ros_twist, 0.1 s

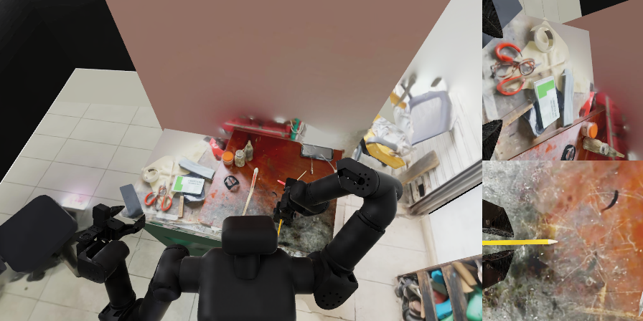R 263 -157 24, 0 0 -100, -27 -96 0, 19. L 273 450 161, 76 -29 -58, -36 -93 -2, 95. Camera -115 3 1165, 53 2 -85, 1 -100 -2

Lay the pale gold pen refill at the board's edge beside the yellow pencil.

right_twist: {linear: {x: 0.005, y: 0.000, z: 0.057}, angular: {x: 0.00, y: 0.00, z: 0.00}}
right_gripper: {position: 0.018}
left_twist: {linear: {x: 0.000, y: 0.000, z: 0.000}, angular: {x: 0.00, y: 0.00, z: 0.00}}
left_gripper: {position: 0.095}
